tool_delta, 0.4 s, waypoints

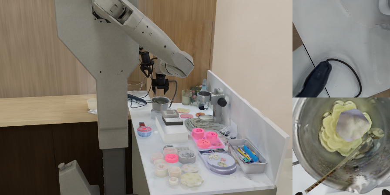R 85 727 2072, -2 92 38, 100 -1 7, 55. L 22 666 2290, 23 97 -6, -28 0 -96, 89. Base. Camera 918, 0 34 94, 100 0 0

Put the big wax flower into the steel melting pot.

R458489471500513500535 L500500500500500500501 B500500499
